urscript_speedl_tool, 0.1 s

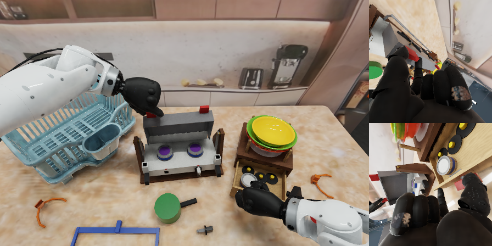R 214 612 291, 20 79 57, 94 0 -33, 61, tips -24 -116 191, -19 -184 191, -10 -140 106, 3 -137 95, 18 -130 87. L -110 427 469, -1 99 15, 99 0 11, 27, tips -4 134 182, -3 174 179, -15 141 92, 4 140 85, 17 139 82. Camera 692, -1 71 70, 100 1 0

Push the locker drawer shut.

speedl(in_tool([0.059, 0.001, 0.039, -0.02, 0.03, 0.03]), a=5) # right
rq_move(90) # right
set_thumb([0.000, 0.000, 0.000]) # right
set_index([0.000, 0.000, 0.000]) # right
set_middle([0.000, 0.000, 0.000]) # right
set_ring([0.000, 0.000, 0.000]) # right
set_little([0.000, 0.000, 0.000]) # right
speedl(in_tool([0.000, 0.000, 0.000, 0.00, 0.00, 0.00]), a=5) # left
rq_move(255) # left
set_thumb([0.000, 0.000, 0.000]) # left
set_index([0.000, 0.000, 0.000]) # left
set_middle([0.000, 0.000, 0.000]) # left
set_ring([0.000, 0.000, 0.000]) # left
set_little([0.000, 0.000, 0.000]) # left
